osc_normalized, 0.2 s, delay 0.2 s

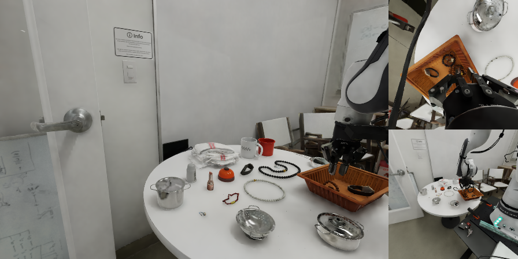R 437 -116 116, 5 -1 -100, 82 57 3, 24. Camera 430 639 403, 61 -75 -25, -78 -63 1

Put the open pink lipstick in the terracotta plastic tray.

[0.160, 0.092, 0.020, -0.030, -0.049, 0.062, 0.44]
